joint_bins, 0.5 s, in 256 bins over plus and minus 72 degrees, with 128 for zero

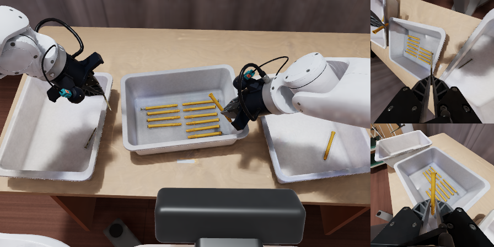R joints 15 -41 -41 -105 87 20 10, 439 -58 145, 28 57 -78, 87 -49 -4, 7. L joints -40 -34 61 -95 1 -35 -28, 464 237 190, 23 -41 -88, -40 79 -47, 3. Camera -10 32 835, 51 1 -86, 1 -100 0

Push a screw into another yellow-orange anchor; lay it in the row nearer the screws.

103 123 151 129 190 117 101 0 153 116 103 137 183 136 182 0
